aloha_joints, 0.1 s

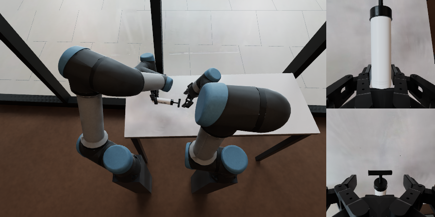R joints -188 -86 140 -145 -66 92, 392 -68 115, 7 40 -91, -99 17 0, 85. L joints -206 -66 117 -123 -107 74, 423 104 64, -39 -14 -91, -92 17 36, 33. Camera -188 36 1086, 47 2 -88, 1 -100 -2
[-3.604, -1.159, 2.045, -2.152, -1.875, 1.295, 0.39, -3.281, -1.504, 2.443, -2.524, -1.145, 1.603, 1.00]

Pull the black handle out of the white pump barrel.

[-3.596, -1.145, 1.994, -2.058, -1.888, 1.308, 0.00, -3.281, -1.504, 2.443, -2.524, -1.145, 1.603, 1.00]
